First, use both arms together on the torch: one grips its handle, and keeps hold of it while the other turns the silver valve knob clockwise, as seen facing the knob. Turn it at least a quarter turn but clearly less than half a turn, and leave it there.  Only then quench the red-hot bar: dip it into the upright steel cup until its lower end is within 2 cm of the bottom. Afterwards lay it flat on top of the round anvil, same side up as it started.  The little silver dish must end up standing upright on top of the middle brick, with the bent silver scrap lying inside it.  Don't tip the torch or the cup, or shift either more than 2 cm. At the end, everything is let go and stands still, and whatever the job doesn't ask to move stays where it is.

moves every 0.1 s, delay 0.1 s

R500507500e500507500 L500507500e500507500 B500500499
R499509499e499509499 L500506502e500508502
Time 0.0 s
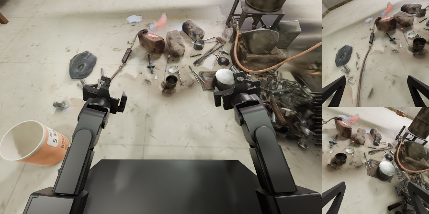C560 R566610339501537593594469512099e587605220 L450615337500541591594531487099e429605219

R499509499e499509499 L500507502e500509502
R499509500e499509500 L500507502e500509501
R499508500e500508500 L499506502e500508502
R500507500e500507500 L499506501e500507502
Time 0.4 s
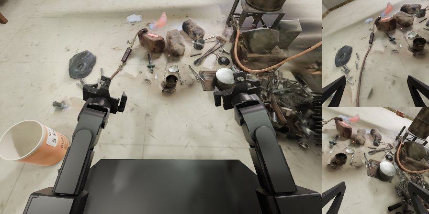C560 R566610339501536593594469512099e587605220 L451614337500540592594531487099e429605219

R500507499e500508500 L500506501e500507501
R500507499e499507500 L500505501e500507501
R499506500e499507500 L500504502e500507502
R499506500e499506500 L500504501e500506501
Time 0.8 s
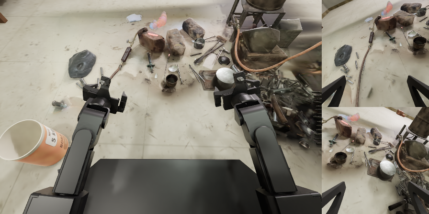C561 R564613338501537593594469511099e585608220 L449618337500540591594531486099e427608219

R499506499e500506500 L500504501e500506501
R500507499e500507500 L500505501e500507502
R500507500e500508500 L500505502e500508502
R499507500e500508500 L500505502e500507502
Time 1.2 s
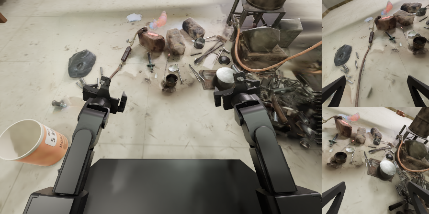C561 R564613338501537593594469511099e585608220 L449618337500540591594531486099e427608219

R499505500e500506500 L500503502e500506501
R499504499e499504500 L499502501e500504501
R500503499e499503500 Le500503501
R500502500e499503500 Le500503501
